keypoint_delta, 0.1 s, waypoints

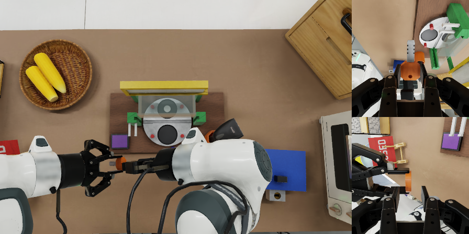R -123 607 -50, -79 61 -8, 60 80 4, 37. L -165 622 -47, 60 80 4, -7 0 100, 36. Camera 870, -1 99 13, 100 1 0

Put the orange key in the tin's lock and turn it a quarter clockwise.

R481511501502503506496496506 L500501500502499464498499536
